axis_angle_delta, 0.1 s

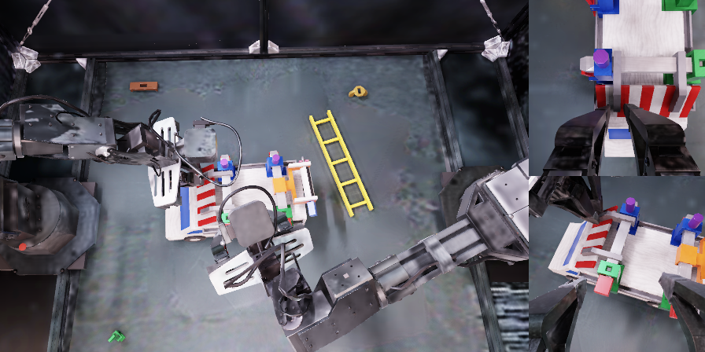R -53 53 209, 73 31 -61, 39 -92 0, 67. L 57 138 141, 3 -48 -88, -100 -6 0, 15. Camera -188 29 822, 34 -2 -94, -3 -100 1

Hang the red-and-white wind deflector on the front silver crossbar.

right position: 0.0 0.0 0.0; rotation: 0.74 -0.17 0.65 0.1; gripper: 6.8
left position: 0.0 0.2 0.3; gripper: 2.3
